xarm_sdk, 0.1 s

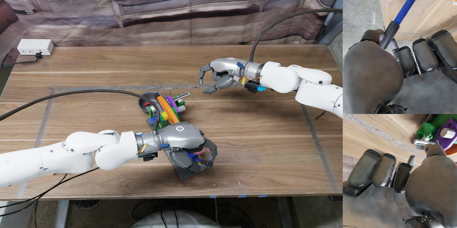R 636 -97 170, -9 51 -86, -97 -22 -2, 26, tips -42 -143 235, -40 -179 235, -14 -141 137, 7 -140 130, 21 -146 122. L 352 -82 173, -22 -48 -85, 71 -68 20, 17, tips -56 157 217, -57 183 218, -25 149 131, -6 151 126, 10 156 118. Camera 37 28 877, 57 -1 -82, -3 -100 0
right.set_servo_cartesian([636.2, -97.4, 169.8, -178.4, 30.9, -76.2])
right.set_gripper_position(233)
right.move_thumb(-42.1, -143.1, 235.4)
right.move_index(-39.8, -179.4, 235.0)
right.move_middle(-13.6, -141.1, 136.8)
right.move_ring(7.0, -139.8, 130.2)
right.move_little(20.8, -146.3, 122.0)
left.set_servo_cartesian([351.7, -81.7, 172.6, 166.6, 29.5, 39.7])
left.set_gripper_position(151)
left.move_thumb(-55.9, 157.0, 216.7)
left.move_index(-57.1, 182.6, 217.5)
left.move_middle(-24.9, 149.4, 130.6)
left.move_ring(-5.8, 150.9, 125.7)
left.move_little(10.2, 155.9, 118.1)

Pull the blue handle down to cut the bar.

right.set_servo_cartesian([629.9, -116.7, 185.6, -178.0, 31.1, -75.8])
right.set_gripper_position(254)
right.move_thumb(-41.6, -144.0, 235.1)
right.move_index(-39.5, -178.5, 234.8)
right.move_middle(-13.6, -141.1, 136.7)
right.move_ring(7.0, -139.8, 130.1)
right.move_little(20.8, -146.2, 122.1)
left.set_servo_cartesian([370.3, -75.8, 180.5, 167.7, 33.7, 40.3])
left.set_gripper_position(0)
left.move_thumb(-56.0, 156.9, 216.7)
